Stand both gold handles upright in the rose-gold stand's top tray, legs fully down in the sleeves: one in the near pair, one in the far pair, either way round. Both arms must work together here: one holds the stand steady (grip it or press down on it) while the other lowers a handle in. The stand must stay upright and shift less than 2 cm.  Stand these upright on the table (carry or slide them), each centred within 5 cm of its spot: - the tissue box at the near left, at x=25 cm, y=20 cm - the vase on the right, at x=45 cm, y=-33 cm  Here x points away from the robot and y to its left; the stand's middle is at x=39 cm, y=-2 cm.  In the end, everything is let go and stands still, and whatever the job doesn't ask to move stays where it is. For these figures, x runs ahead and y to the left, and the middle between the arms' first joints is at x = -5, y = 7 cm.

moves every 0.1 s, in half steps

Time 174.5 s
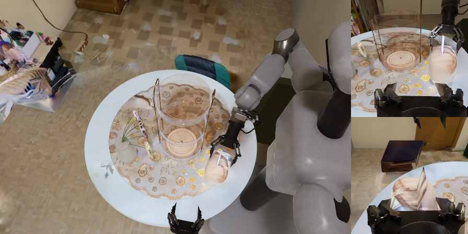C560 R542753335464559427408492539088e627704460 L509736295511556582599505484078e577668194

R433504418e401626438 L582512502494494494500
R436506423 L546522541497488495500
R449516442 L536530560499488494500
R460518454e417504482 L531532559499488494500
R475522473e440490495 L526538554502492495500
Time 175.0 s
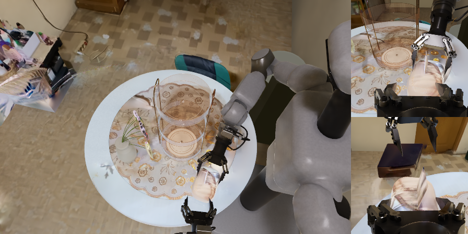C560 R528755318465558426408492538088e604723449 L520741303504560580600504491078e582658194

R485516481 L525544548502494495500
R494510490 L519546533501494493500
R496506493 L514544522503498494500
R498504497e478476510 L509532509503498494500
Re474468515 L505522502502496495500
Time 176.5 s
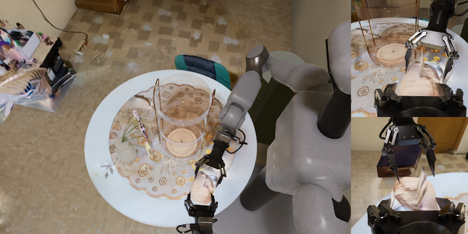C560 R526757315465558427408492537088e596719450 L523752311504559581600502494078e577666194

hold
R500500500500500500514 L500502500500500500462
L500506500500500500462
Re484478509 L500508500500500500473
Re481472511 L500510500500500500492
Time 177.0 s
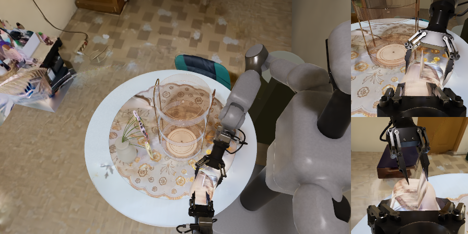C560 R526757315465558426408492537088e595717450 L523752311504558581600502494041e577666194

R500504504 L499512498
L501514497
R499496503 L503512496
R499492503e476464511 L503512496
R500480504e472454516 L503512496
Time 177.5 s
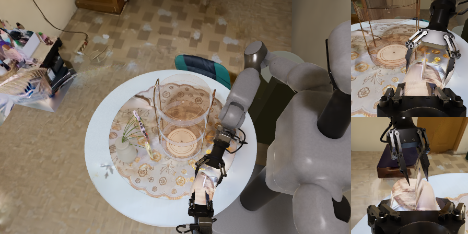C560 R526756315465558426408492538088e594713452 L523752311504558581600502494041e577667194

R503470505 L503510496
R512458518 L503510494
R516448532 L503510494
R545460555499496498500e557418548 L503498494
R574474571495492496500e596400556 L502486495
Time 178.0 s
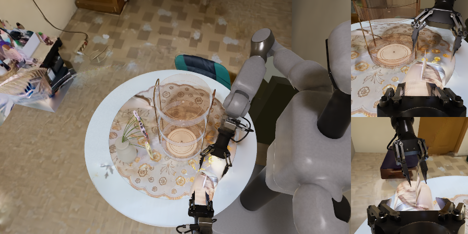C560 R531747322467558426407493536088e598702458 L523752311504558581600502494041e577667194

R589496581494492494500 L502472492
R591506580492492493500 L501458493
R570516584490492494500 L498448485
R546518591489492497500 L497442479
R523524602489496497500 L495442475
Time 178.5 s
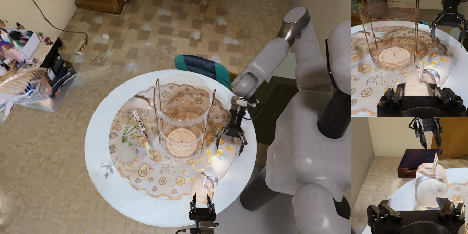C560 R551748345478552417403498525088e630680465 L523742306504559580600501494041e582657194

R510526609487496498500 L496446477
R496530619484496500500 L497460483
R486532630482498501500 L497474490
R472534637483500503500 L499486498
R463534638481500504500 L498492501
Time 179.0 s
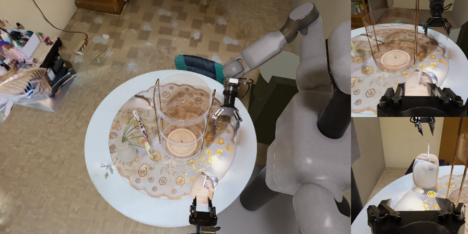C560 R552754375485538409401500517088e635676464 L523736302504559580600501494041e586652195

R445528632481504504500 L499494503
R433526627481508504500 L499494503
R413516615481514506500 L499494503
R398512608483518507500e450572493 L499494503
R380502593483522507500e452578488 L499496503
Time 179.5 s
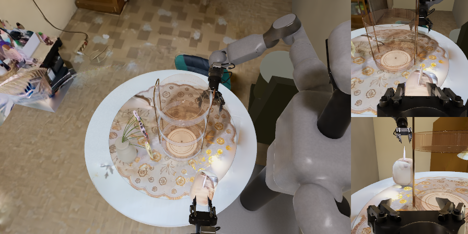C560 R533758401478520405403500522088e622690464 L522735302504559581600501494041e586651195

R369496581483528507500
R363490563485528506500
R357484552485526506500
R352478535486524508500
R352478526488522507500e423558465
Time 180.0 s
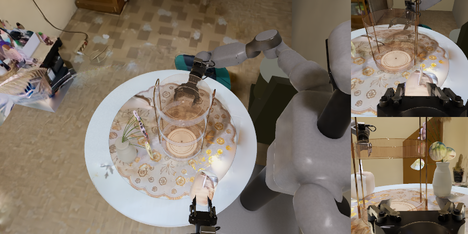C560 R500756412459506409409501541088e605706458 L522735302504559581600502494041e586651195

R355474503491516505500e417552459
R357474486494514506500
R365470459496506505500
R375472441
R387474421499498503500
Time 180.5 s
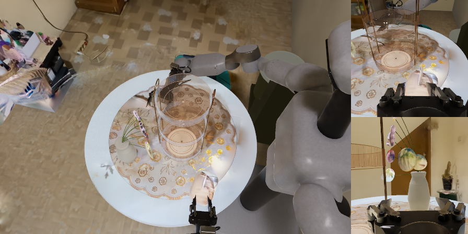C560 R469752401455500411411502545088e582715446 L522735302504559581600502494041e586652195

R395478415
R412482412500500504500
R426484413502498503500
R451490441
R465486462
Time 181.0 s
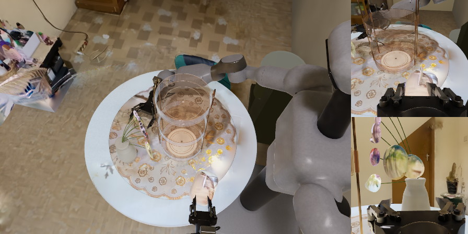C560 R452750380457500409410501543088e566716434 L522735302504559581600502494041e586652195

R482492492
R489490497
R490488503
R490488503
R490488503
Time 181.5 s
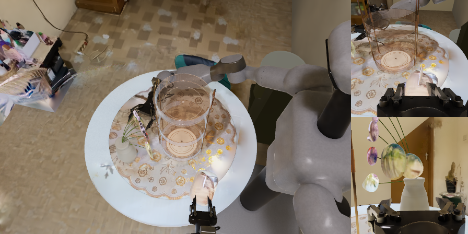C560 R451750378457500410410501543088e566716433 L522735302504559581600502494041e586652195

R493490504
R497496502
hold
hold
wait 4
R496500493500500500490
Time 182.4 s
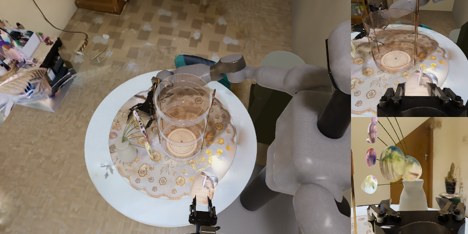C560 R450749379457500410410500543087e565716433 L522735302504559581600502494041e586652195

R492498486500500500490
R483498466500500500493
R476498449
R472498433
R471500432
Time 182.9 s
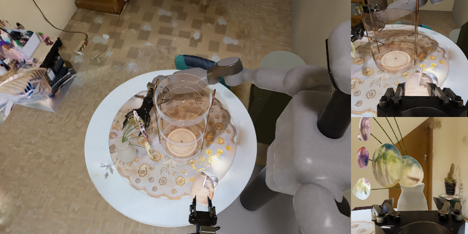C560 R444748368456500410410500544079e561716428 L522735302504559581600502494041e586652195

R472502433
R472502438
R478502448
R482502460
R490504478
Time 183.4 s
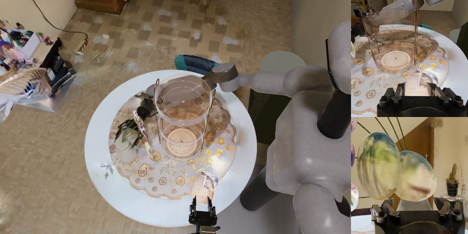C560 R439748355456500410410500544079e555716421 L522735302504559581600502494041e586652195

R495502487
R497504495
R500502496
R501502497
R503502496
hold
R503502496
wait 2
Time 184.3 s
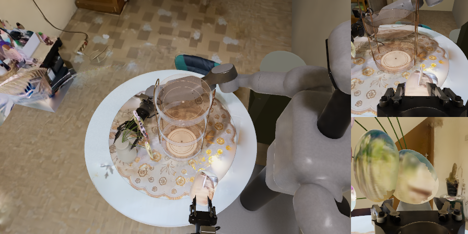C560 R438748355456500410410500544079e555716420 L522735302504559581600502494041e586652195

R501500497500500500460
R502500499500500500460
R500502500500500500460
R499502503500500500460
R498502501500500500460
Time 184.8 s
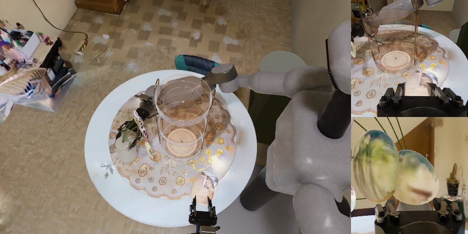C560 R438748354456500410410500544069e555716420 L522735302504559581600502494041e586652195

R498496501
R500492500
R501484502
R500478500
R498480497
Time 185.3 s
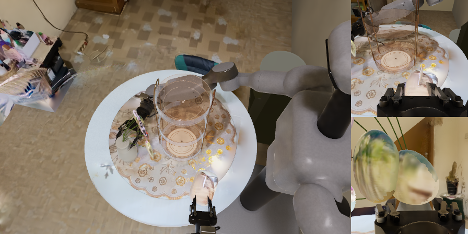C560 R438748355456501410410501544069e556716422 L522735302504559581600502494041e586652195

R497482495
R498484497
R498484497
R496486497
R497488499
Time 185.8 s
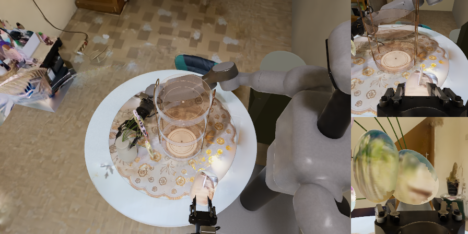C560 R438746354456501410410500544069e556715422 L522735302504559581600502494041e586652195

R497492499
R499494498
R498496501
hold
hold
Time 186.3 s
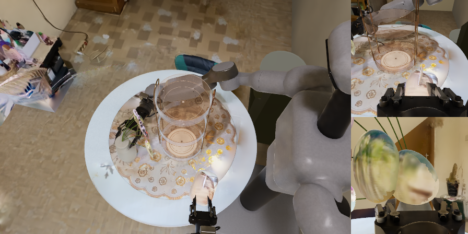C560 R438746354456500410410500544069e556715423 L522735302504559581600502494041e586652195

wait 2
R500500509
R499500519500504500490
R497498543500510500490
R502500561499514498490
R505502582499518498490
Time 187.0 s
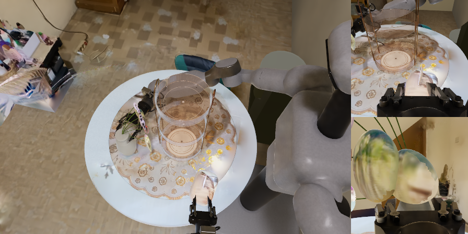C560 R437745363451500413413500549069e559715427 L522735302504559581600502494041e586652195

R506500593500520500490
R509498598500520500490
R511496597499520498490
R515498597499520498490
R518500598500520500490e557508537
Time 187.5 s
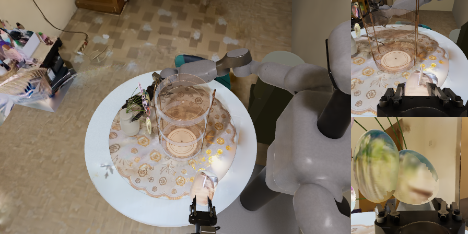C560 R439744391434500425425500566069e574714441 L522735302504559581600502494041e586652195

R524502596500518500490e557510532
R529500596499516498490
R537500594500514500490
R544502590500512500490
R556504583500508500490
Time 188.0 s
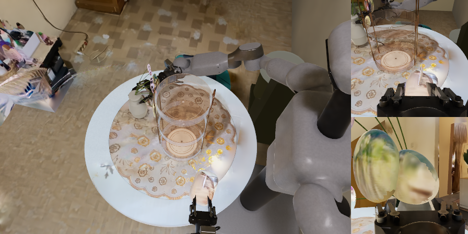C560 R448743416424499435435500576069e589714450 L522735302504559581600502494041e586652195

R563504579500508500490
R572504575502506499490
R577504567501504497490
R581502562500504500490e574490522
R585504558e577490519
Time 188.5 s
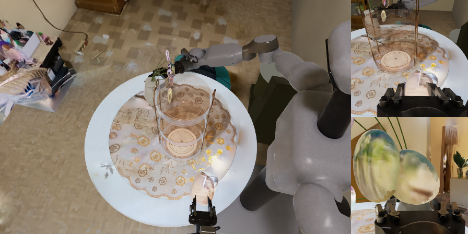C560 R464743433421499439439500579069e604710456 L522735302504559581600502494041e586652195

R590506550499502498490
R593502551
R596506545
R595508543502502499490
R590512541
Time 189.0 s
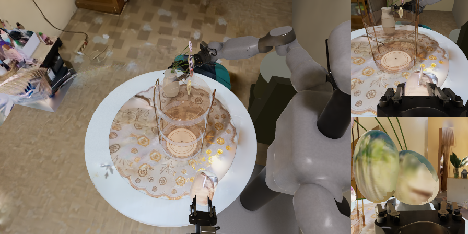C560 R487743446420499440440500580069e621702461 L522735302504559581600502494041e586652195

R583516538e550480504
R567522529e536494498
R555524529
R534522520
R518520513
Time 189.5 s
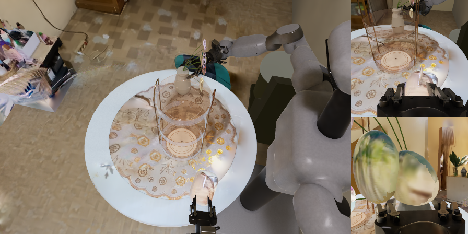C560 R503747453420499440440500580069e629700461 L522735302504559581600502494041e586652195

R508514507
R505512504
R504506503
R503506501e507508496
R503506501e507508496
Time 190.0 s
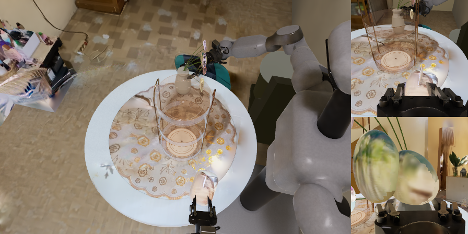C560 R503748454420499440440500580069e629701461 L522735302504559581600502494041e586652195

R503506501
R504506500
R504506500
R502506499
R502506499
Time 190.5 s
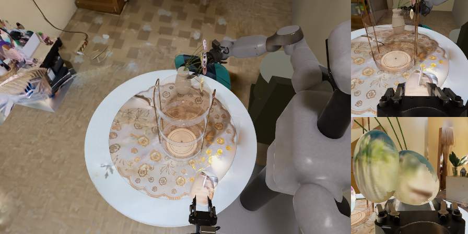C560 R504748454420499440440500580069e630701461 L522735302504559581600502494041e586652195

R502506499
R502506499
R502504499
R502504499
R502504499
R502504499
R502504499
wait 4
R502502499500500500514
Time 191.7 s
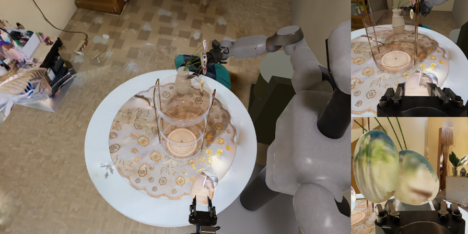C560 R504748454420499440440500580069e630701461 L522735302504559581600502494041e586652195

R500502500500500500510
R500502500500500500509
R495490503
R496488505
R497490502
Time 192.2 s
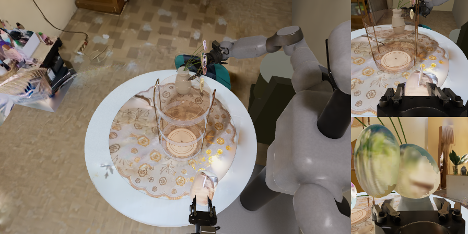C560 R504749454420500440440501580078e630701461 L522735302504559581600502494041e586652195

R498494501
R506494506
R510496510
R532500524
R547504535
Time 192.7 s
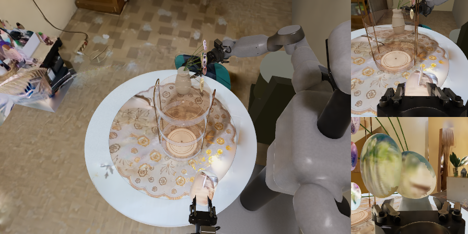C560 R508748457420499440440500580078e631700461 L522735302504559581600502494041e586652195

R563506552
R572504558
R558506550e524502494
R540506535e519510494
R520504516
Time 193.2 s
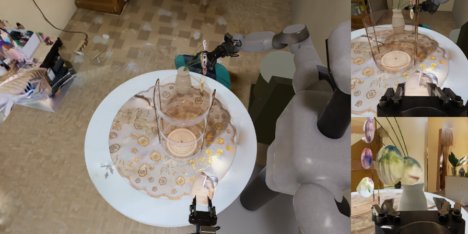C560 R521748467420499440440500580078e635699460 L522735302504559581600502494041e586652195

R507504508
hold
hold
hold
hold
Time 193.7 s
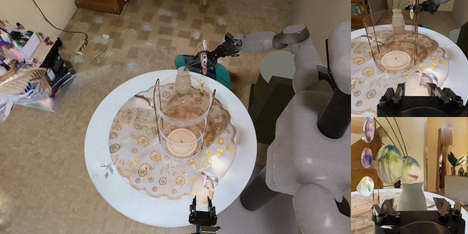C560 R522749468420500440440500580078e635699460 L522735302504559581600502494041e586652195

hold
hold
hold
hold
hold
